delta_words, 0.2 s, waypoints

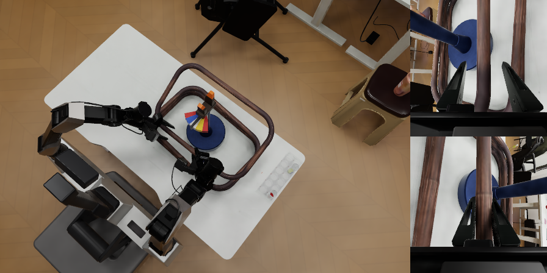R -46 1296 356, -25 51 83, 45 -70 56, 20. L -156 1289 438, 79 59 -17, -54 54 -65, 53. Camera 1435, 0 95 31, 100 0 0

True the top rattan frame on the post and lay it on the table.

R right 0 tipaway 0 close 20 L right 10 down 6 tipnear 1 close 1
